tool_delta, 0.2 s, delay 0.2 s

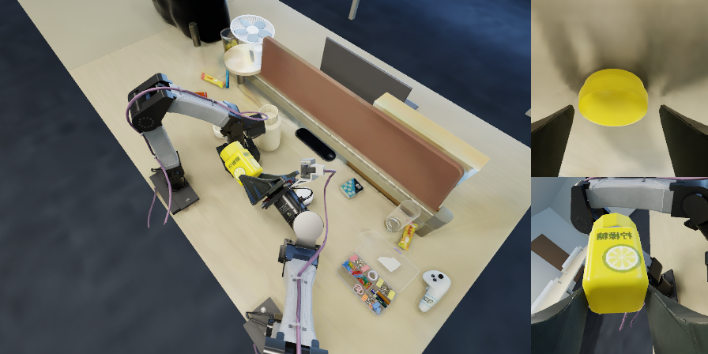R -40 552 328, -59 -25 77, 43 70 56, 54. L -93 848 533, -1 100 -1, 91 1 40, 87. Camera 877, -1 86 51, 100 1 0

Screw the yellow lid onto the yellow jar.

R500500500500500500459 L507493513503505501501
